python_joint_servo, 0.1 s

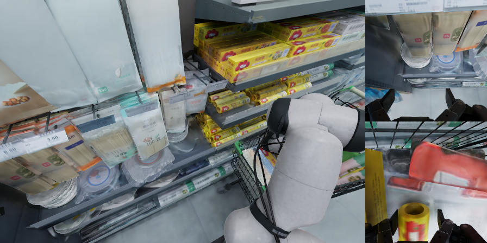R joints -43 40 -19 -122 0 173 -49, 263 -871 -11, -4 -30 -95, -13 -94 31, 66. L joints 7 -64 3 -162 -3 128 11, 353 352 407, 50 -1 -86, -2 -100 0, 89. Camera 68 -83 856, 62 -27 -74, -41 -91 -1
right.servo_j([-0.751, 0.692, -0.330, -2.125, -0.003, 3.022, -0.852])
right.gripper.move(0.066)
left.servo_j([0.128, -1.117, 0.055, -2.828, -0.053, 2.227, 0.194])
left.gripper.move(0.089)

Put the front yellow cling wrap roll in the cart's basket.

right.servo_j([-0.718, 0.635, -0.358, -2.161, -0.008, 2.998, -0.848])
